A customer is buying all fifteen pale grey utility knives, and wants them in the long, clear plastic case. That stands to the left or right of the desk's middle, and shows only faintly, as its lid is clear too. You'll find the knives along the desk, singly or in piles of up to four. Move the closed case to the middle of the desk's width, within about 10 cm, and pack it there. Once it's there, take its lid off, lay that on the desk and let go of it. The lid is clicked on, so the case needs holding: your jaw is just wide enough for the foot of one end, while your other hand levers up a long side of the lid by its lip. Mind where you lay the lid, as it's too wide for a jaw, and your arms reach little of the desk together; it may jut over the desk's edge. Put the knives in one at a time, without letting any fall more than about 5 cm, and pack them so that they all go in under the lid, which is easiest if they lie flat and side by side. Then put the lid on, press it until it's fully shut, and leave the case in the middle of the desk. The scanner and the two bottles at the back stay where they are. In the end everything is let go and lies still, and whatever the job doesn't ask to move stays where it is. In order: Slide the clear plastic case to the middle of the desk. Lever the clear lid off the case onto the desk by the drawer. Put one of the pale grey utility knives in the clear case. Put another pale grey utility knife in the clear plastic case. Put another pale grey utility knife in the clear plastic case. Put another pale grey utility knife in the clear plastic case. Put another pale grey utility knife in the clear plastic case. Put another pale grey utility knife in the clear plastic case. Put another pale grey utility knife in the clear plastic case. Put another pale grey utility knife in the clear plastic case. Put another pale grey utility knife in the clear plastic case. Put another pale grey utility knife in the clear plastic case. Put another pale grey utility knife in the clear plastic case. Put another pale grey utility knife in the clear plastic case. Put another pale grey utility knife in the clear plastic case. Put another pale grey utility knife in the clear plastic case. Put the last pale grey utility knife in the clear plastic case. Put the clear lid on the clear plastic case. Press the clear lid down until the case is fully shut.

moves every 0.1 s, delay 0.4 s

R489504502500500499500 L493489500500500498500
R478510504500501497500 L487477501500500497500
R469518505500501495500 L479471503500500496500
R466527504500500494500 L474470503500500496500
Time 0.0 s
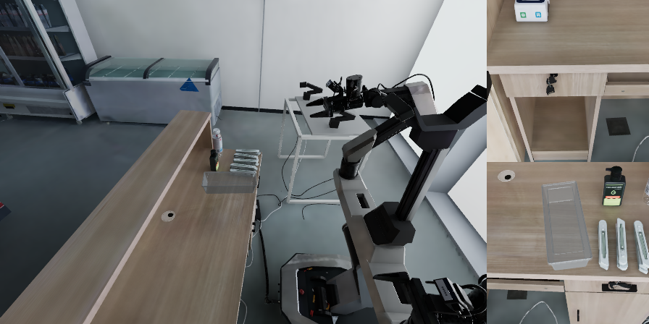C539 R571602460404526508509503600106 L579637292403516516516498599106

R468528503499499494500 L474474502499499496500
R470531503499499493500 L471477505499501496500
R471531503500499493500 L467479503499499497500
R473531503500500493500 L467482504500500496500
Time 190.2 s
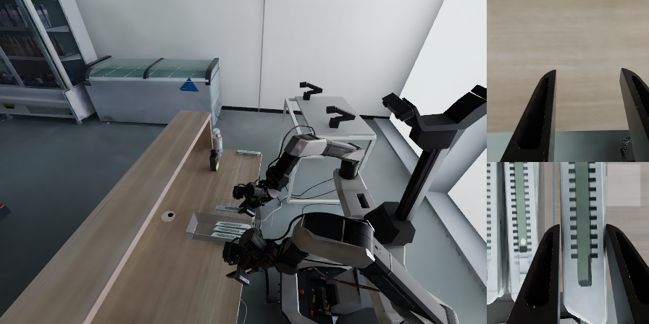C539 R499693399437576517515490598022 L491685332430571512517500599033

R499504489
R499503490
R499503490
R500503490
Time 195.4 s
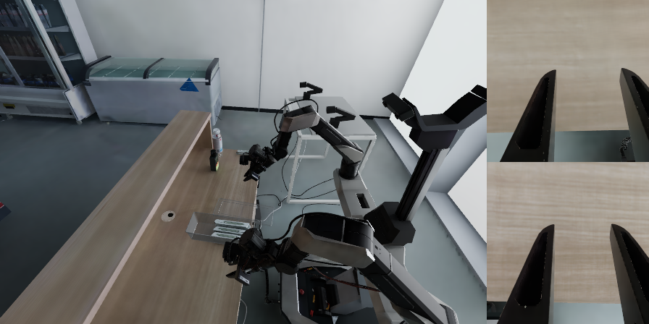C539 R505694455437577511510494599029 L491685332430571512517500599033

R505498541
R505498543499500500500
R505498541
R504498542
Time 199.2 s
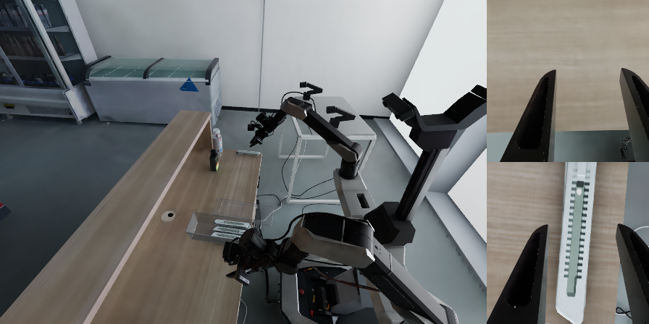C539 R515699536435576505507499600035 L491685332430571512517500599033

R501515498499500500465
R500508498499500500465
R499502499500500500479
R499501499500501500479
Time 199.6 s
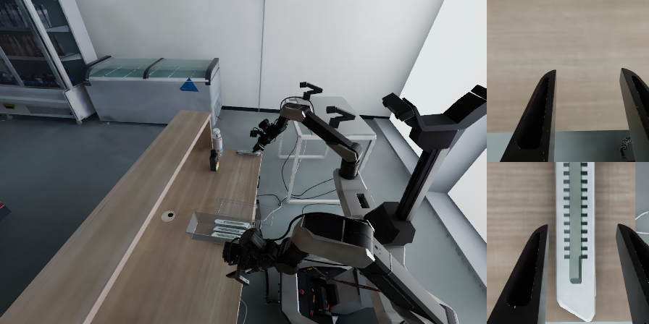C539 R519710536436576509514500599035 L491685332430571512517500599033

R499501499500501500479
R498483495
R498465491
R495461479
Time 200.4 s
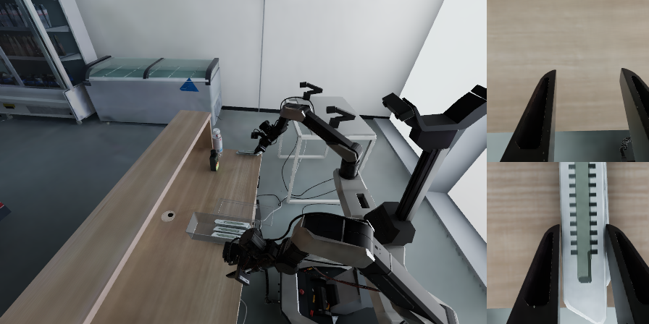C539 R521710534438578508516502599022 L491685332430571512517500599033

R490477463
R490481461
R491485460
R492489459500499502490
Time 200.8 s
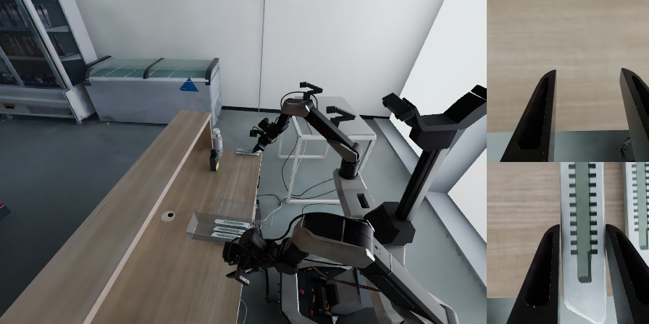C539 R518701522438578509516501599022 L491685332430571512517500599033

R492492458
R492494458
R492495458499498501490
R492495458
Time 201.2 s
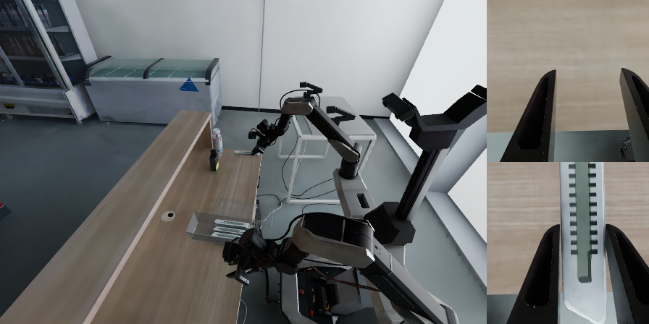C539 R516696508438578509516501599022 L491685332430571512517500599033

R493495458
R492495458499499502490
R492495457
R493496458
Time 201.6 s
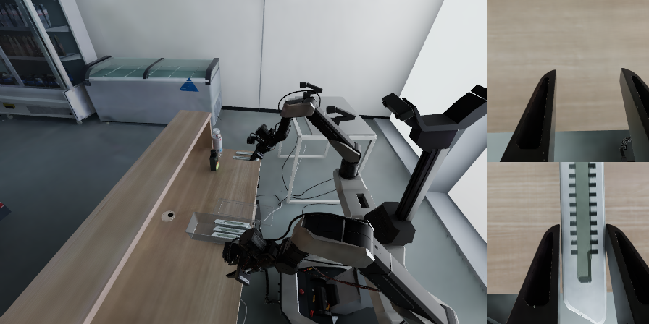C539 R514695495437577508516502599022 L491685332430571512517500599033

R493496457
R493496457499498501490
R493496457
R493496459
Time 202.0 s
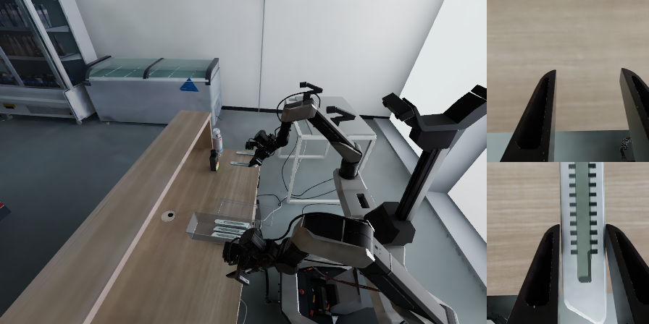C539 R511695479436577508517503599022 L491685332430571512517500599033

R493496458499499502490
R493496457
R493497457
R493497457
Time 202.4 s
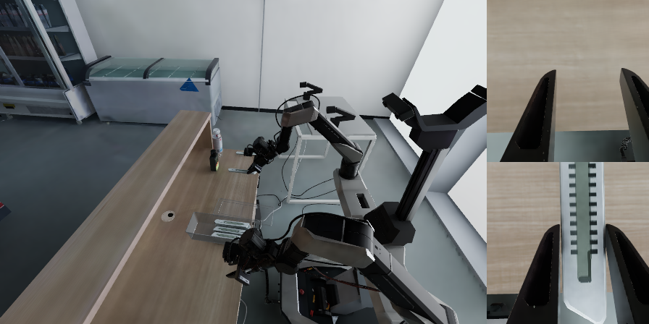C539 R509695465436577507516504599022 L491685332430571512517500599033

R493498457499499501490
R494499457
R494499457
R493499457499499501490
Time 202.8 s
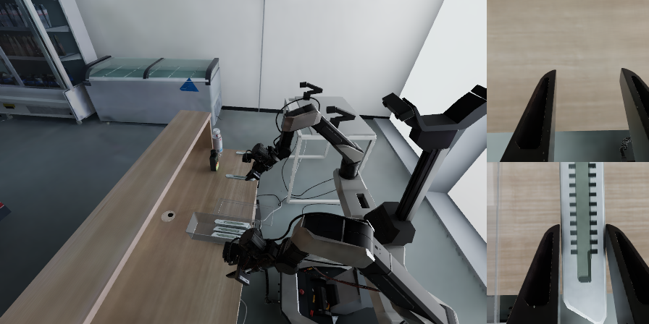C539 R506693450435575507517505598022 L491685332430571512517500599033

R493499458
R494500458499498501490
R495499457
R495499457499499501490
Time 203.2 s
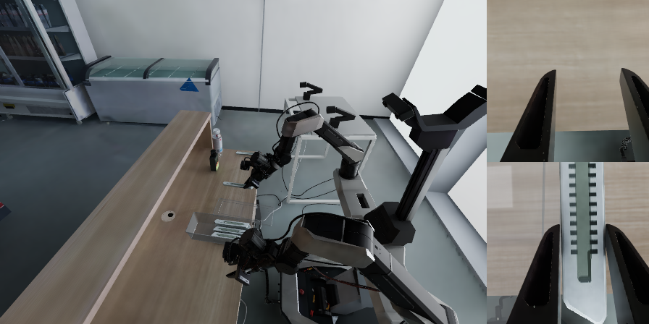C539 R504693435434575507517506598022 L491685332430571512517500599033

R494499457
R494500457499499501490
R495500458
R495500458499499500490
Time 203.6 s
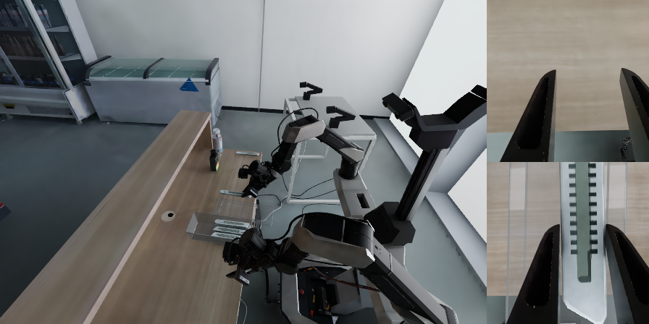C539 R502693423434575505516507598022 L491685332430571512517500599033

R495500457
R494500457499499501490
R495502458
R497503462499499501490
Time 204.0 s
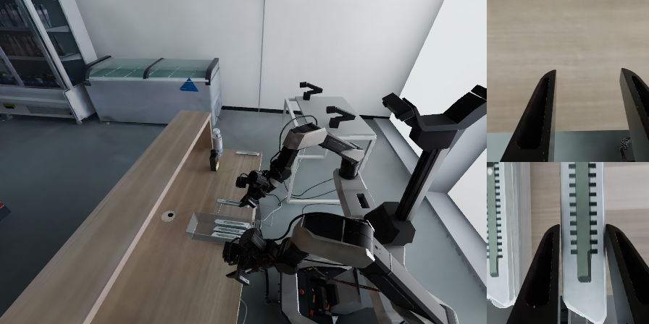C539 R500692406434575505516509598022 L491685332430571512517500599033

R497503467
R498503474
R498505479
R499507484
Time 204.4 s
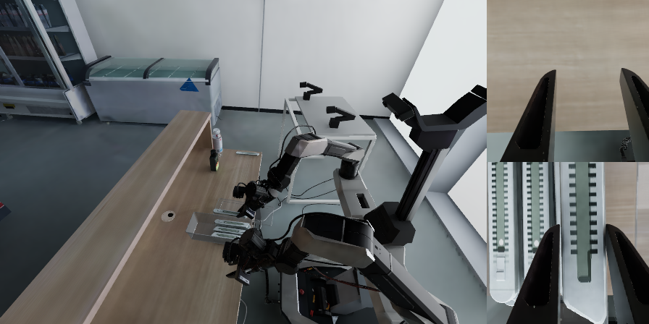C539 R497691392433574503516510598022 L491685332430571512517500599033

R500508487
R500507489
R500504490
R500503491
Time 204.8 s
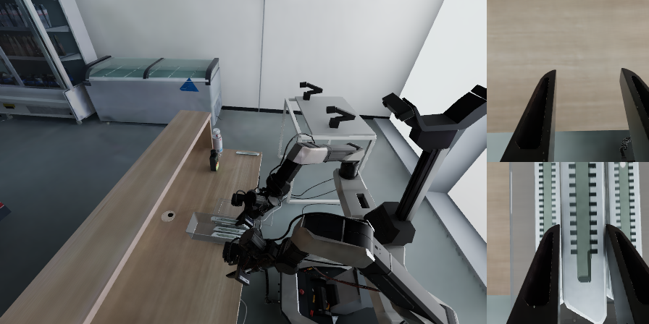C539 R496692383433574503516511598022 L491685332430571512517500599033

R500503491
R499504491
R500503493
R501502495
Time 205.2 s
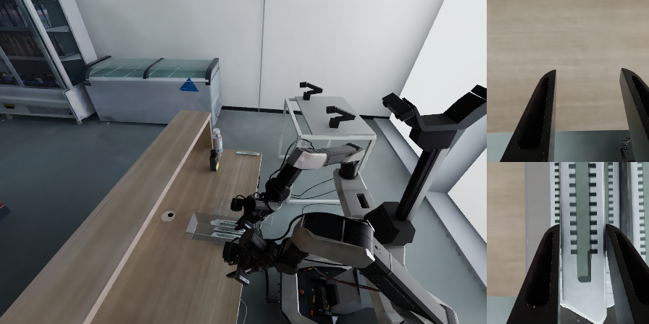C539 R496695380433574503516510598022 L491685332430571512517500599033

R501500497
R500498498
R500498498
R501498498
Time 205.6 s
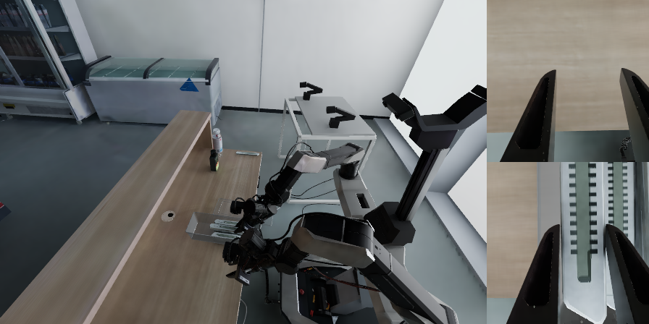C539 R495696377433574503515510598022 L491685332430571512517500599033

R501498498
hold
hold
hold
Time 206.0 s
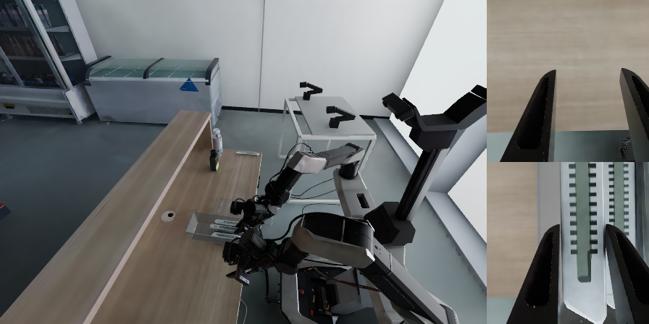C539 R495696377433574503516510598022 L491685332430571512517500599033

hold
R498509500499501500490
R496517500
R497522501
R499524501
R499516502500501500514
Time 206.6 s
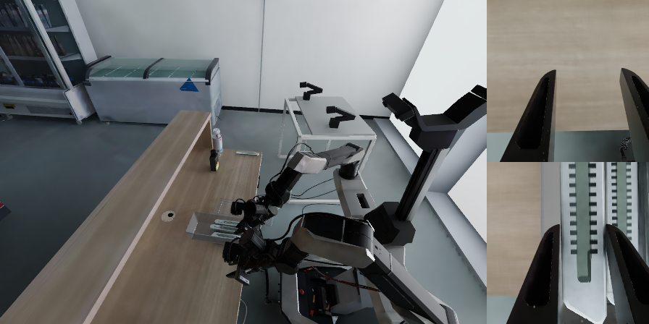C539 R496696377433574503516511598022 L491685332430571512517500599033

R498507503500501500505
R498502502
R498500501
R498500502
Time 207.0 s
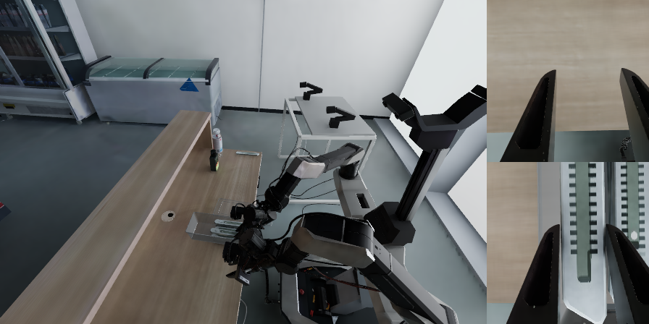C539 R495703376433574503516511598023 L491685332430571512517500599033

R499502502
R499502502
R500484504
R501466506
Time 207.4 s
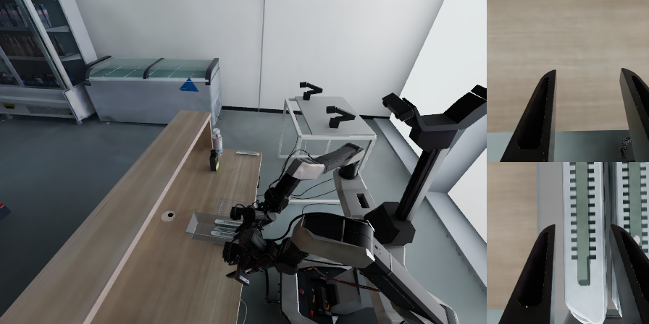C539 R495703376432573503517511598027 L491685332430571512517500599033

R501466519
R499471530
R501485529
R502490531
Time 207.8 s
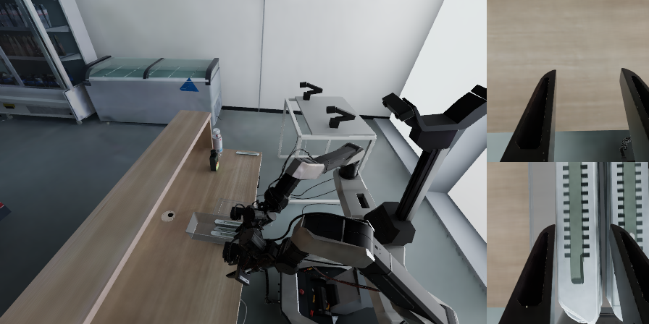C539 R495703377433574504517511598027 L491685332430571512517500599033

R504494533501499500500
R506497535
R502493539
R502493539
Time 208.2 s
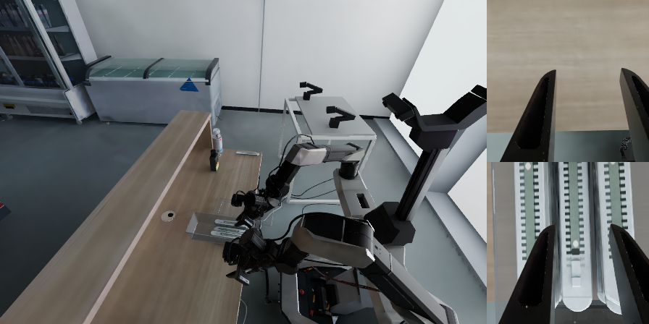C539 R496695386433574503518511598027 L491685332430571512517500599033

R504494540501501500500
R504494541
R504494540
R504495540501501500500
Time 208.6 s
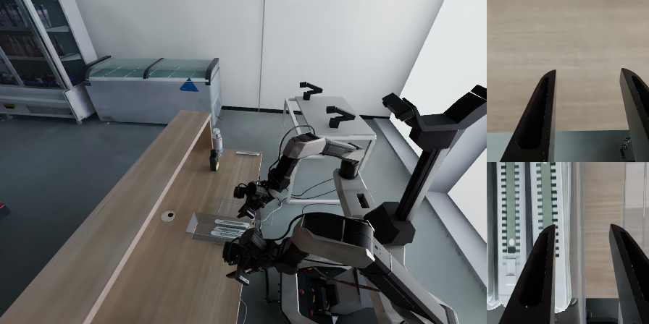C539 R498696398434575503516510598027 L491685332430571512517500599033

R504496541
R504495541
R505496541
R505496541501501500500
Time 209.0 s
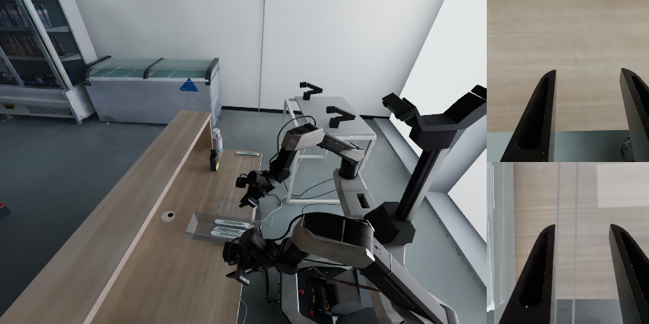C539 R500696411434575504516509598027 L491685332430571512517500599033

R505496541
R504496540501500501500
R504496541
R505497541501501500500
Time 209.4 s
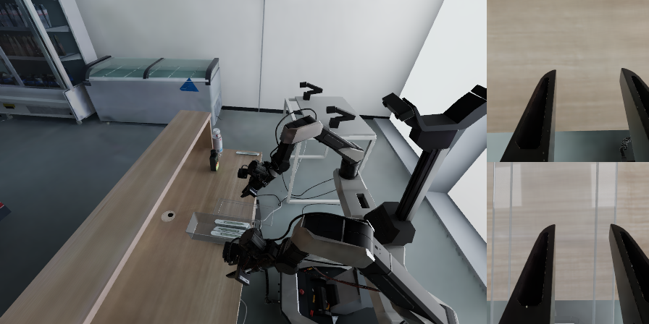C539 R502696428435576505516508598027 L491685332430571512517500599033

R505497541
R505496541501501500504
R505497542
R505497541502501500500
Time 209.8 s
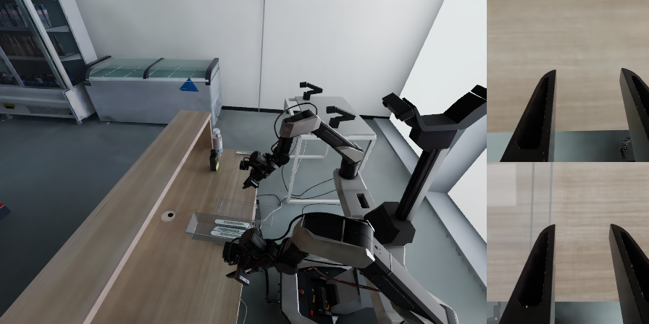C539 R504696440435576504515508599027 L491685332430571512517500599033

R505497541
R505497541
R505497541
R506498542
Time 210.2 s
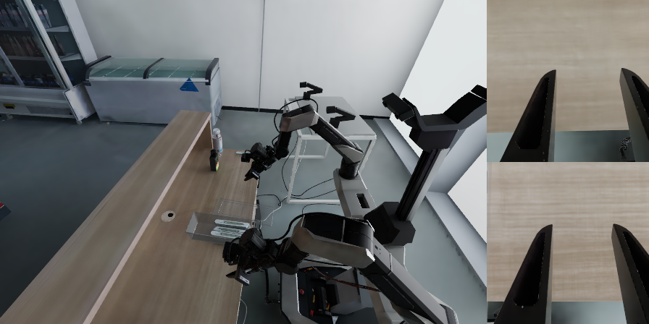C539 R506696457436576505515506599030 L491685332430571512517500599033

R506498541501501500500
R505498541
R505498541502501500500
R505498542
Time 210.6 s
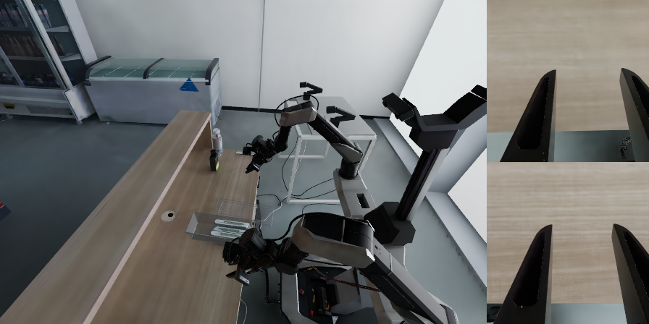C539 R508695471436576506515506599030 L491685332430571512517500599033

R505499541
R505500541
R505501541
R506501541502501499500
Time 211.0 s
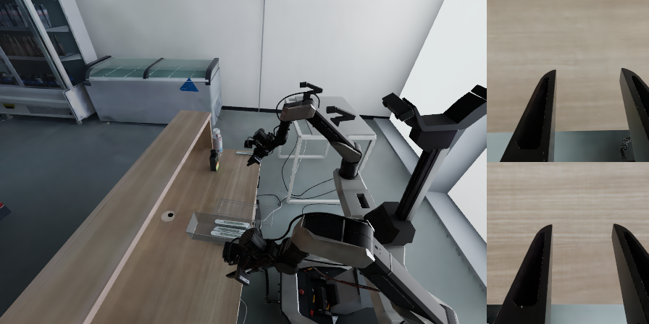C539 R510694486435576507515504599030 L491685332430571512517500599033

R506501541
R506501541
R506501541
R506502541501501500505
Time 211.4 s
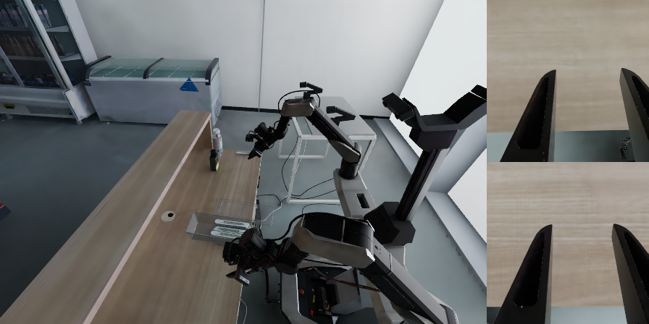C539 R511694500435576507515503599030 L491685332430571512517500599033

R506503540501501500505
R506504537
R505504526
R503507520
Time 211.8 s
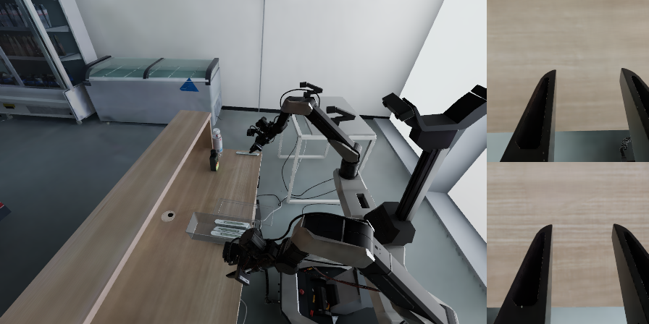C539 R513694515436576508515502599031 L491685332430571512517500599033

R502509516
R502510515
R504509514
R503508511
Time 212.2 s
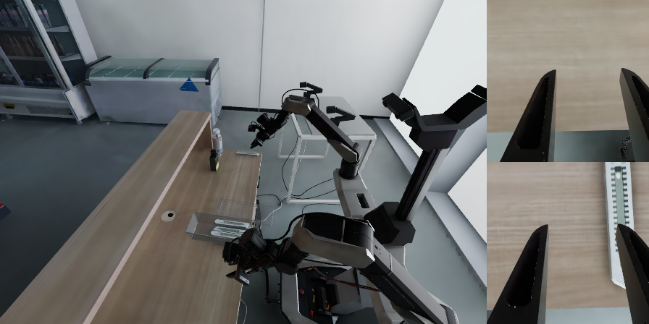C539 R515695527436576509516502599035 L491685332430571512517500599033

R502506509
R501505508
R501505507
R501505507
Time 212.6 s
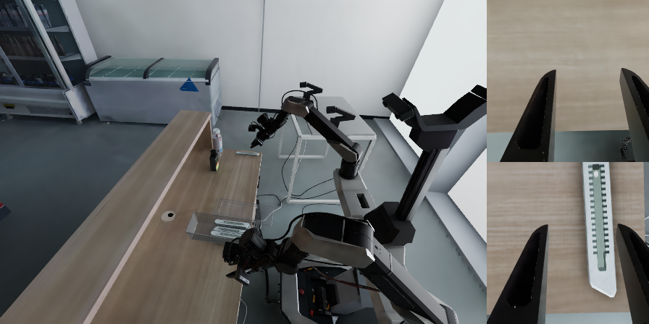C539 R516698532436576509516502599035 L491685332430571512517500599033

R502504507
R501503505
R500501502
hold
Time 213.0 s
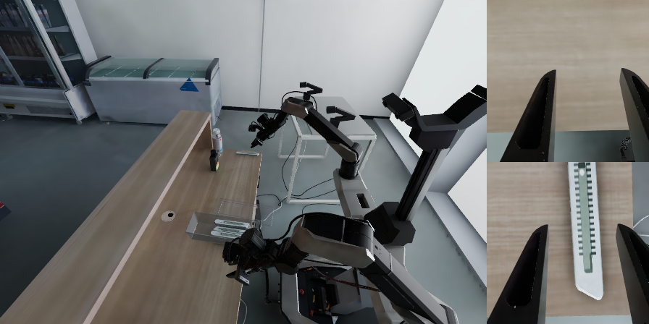C539 R516699535436576509516502599035 L491685332430571512517500599033

hold
hold
R500511500501498499500
R500522500502496499500
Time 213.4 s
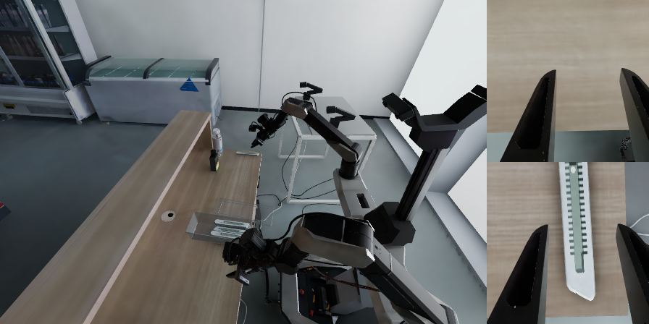C539 R517700536436576509516502599035 L491685332430571512517500599033

R502534499501497499500
R503540498500497498500
R502535497
R501528498
R500515499500500500465
R500506499500500500465
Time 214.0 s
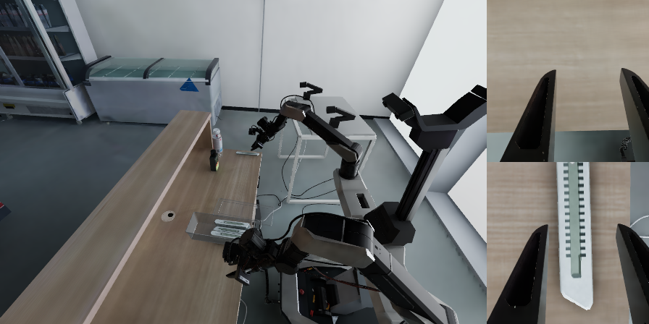C539 R517708537436576509513499599035 L491685332430571512517500599033

R499501499500500500478
R499501499500500500478
R499501499500500500478
R498484495
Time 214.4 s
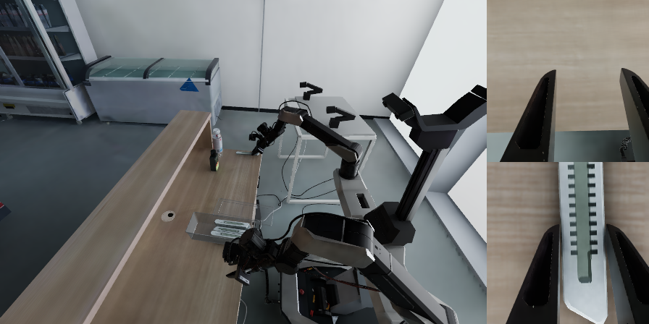C539 R518716537437577508512500599023 L491685332430571512517500599033

R498467491
R494457475
R488452464502499502490
R487460457502498502490
R488467460
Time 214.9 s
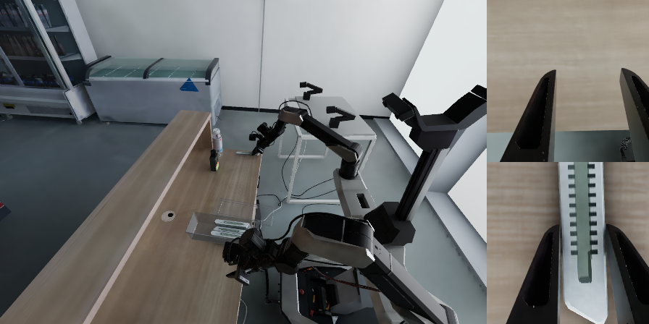C539 R518716536437577508512500599023 L491685332430571512517500599033

R491472466
R492478466
R492482463
R493486461
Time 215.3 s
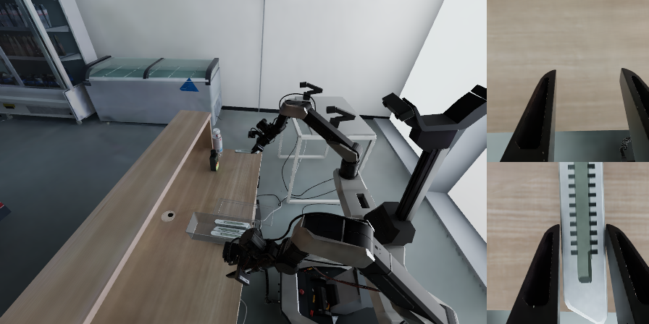C539 R516703523438578507512500599023 L491685332430571512517500599033

R493489460
R492492460
R493494460500500501490
R494495459
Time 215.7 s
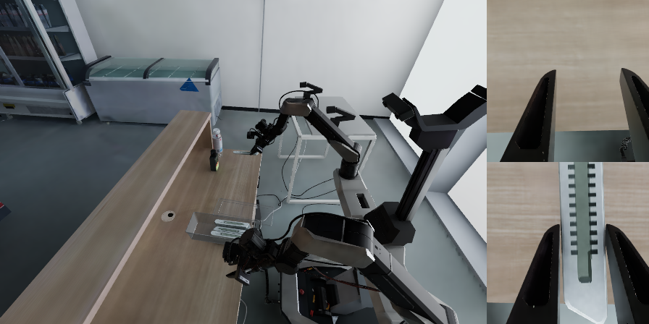C539 R514697510438578508512499599023 L491685332430571512517500599033

R494495459
R493495460
R493496459
R493496459
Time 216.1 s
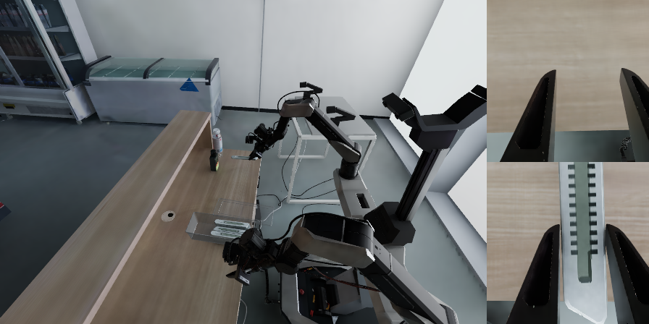C539 R512696498438578508513499599023 L491685332430571512517500599033

R494496459
R494496459
R494496459500500500490
R494496460
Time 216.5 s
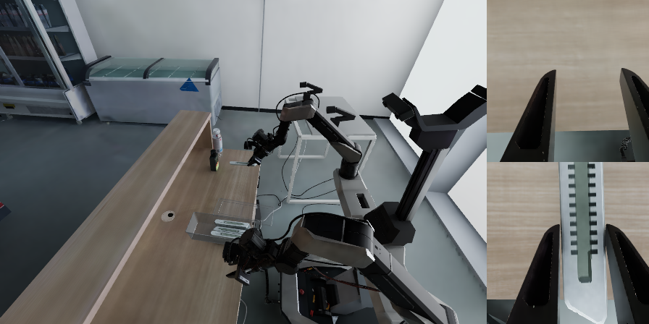C539 R510696484438578509513499599023 L491685332430571512517500599033

R493496459
R492495459
R493496459
R494497458
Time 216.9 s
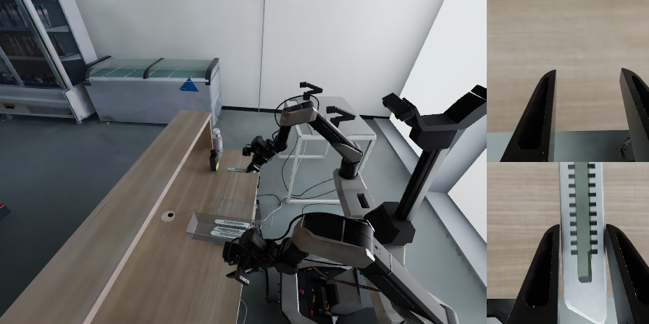C539 R508696468438578509514499599023 L491685332430571512517500599033

R494498458
R494499459
R494499459
R495499459500500500490
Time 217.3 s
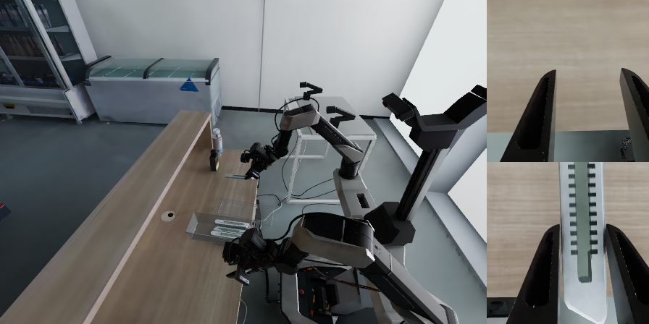C539 R506694454438578510514499599023 L491685332430571512517500599033

R495499460
R494499459
R494500459
R494500459
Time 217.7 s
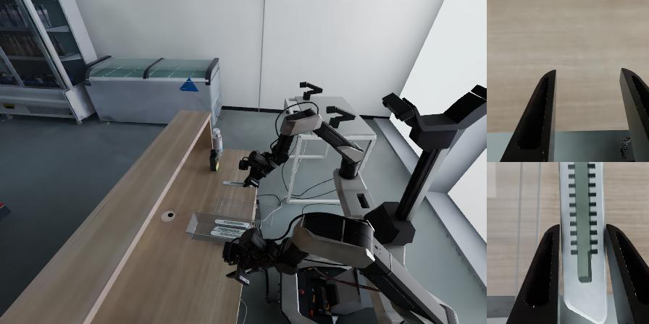C539 R504694439438578510515499599023 L491685332430571512517500599033

R495500458
R495500458
R495500460500500500490
R495501460
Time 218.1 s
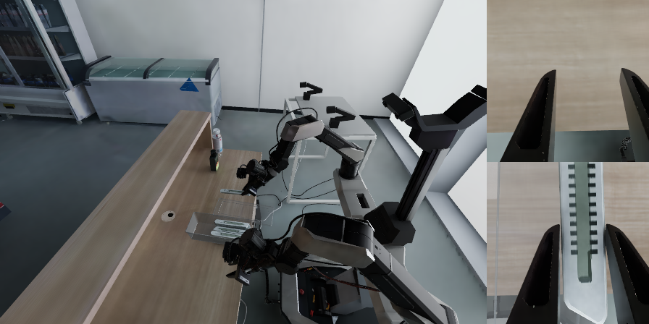C539 R502694427438578510515499599023 L491685332430571512517500599033

R495501459
R496501459
R496502461
R496503465
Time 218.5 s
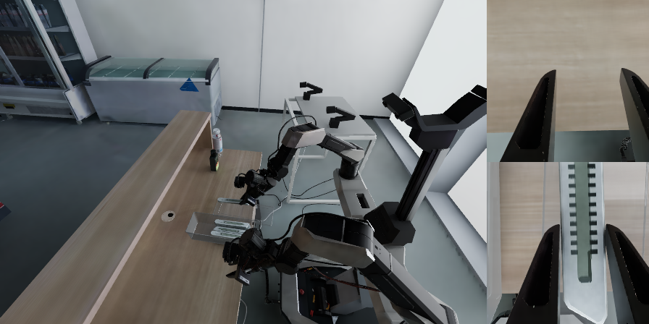C539 R500693412438578510515499599023 L491685332430571512517500599033

R497504471
R498504477
R499506482
R499507486
